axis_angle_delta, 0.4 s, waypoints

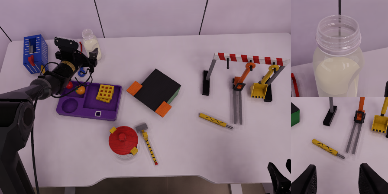R 99 -284 261, 86 12 -50, 12 -99 -2, 35. L 555 241 112, 87 -24 -42, -26 -96 -1, 80. Camera -6 7 850, 44 2 -90, -1 -100 -3

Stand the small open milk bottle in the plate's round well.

right gripper: 3.6
left position: 4.5 -1.0 -2.0; rotation: 0.50 0.79 -0.35 0.1; gripper: 8.1
